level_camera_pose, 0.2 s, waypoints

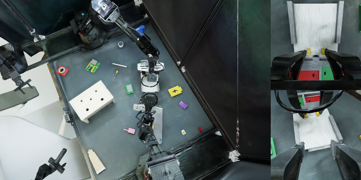R 80 943 270, 13 39 91, 99 0 -14, 37. L 91 1007 416, 0 99 -17, -100 -1 -3, 42. Camera 1037, 0 95 30, 100 0 0
R520736318513539591599500486037 L523752354500599483400499497042

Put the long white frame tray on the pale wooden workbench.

R517730315509535593598513486036 L523748353502598481400501498000
